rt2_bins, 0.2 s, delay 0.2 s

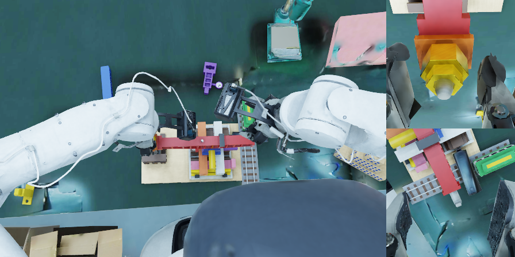R 374 -89 319, 23 36 -90, 90 -44 6, 62. L 375 151 194, 0 0 -100, -100 4 0, 48. Camera 170 52 1050, 26 -2 -97, -7 -100 0

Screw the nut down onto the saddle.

0 128 128 128 128 128 128 122 128 128 128 127 128 165 152
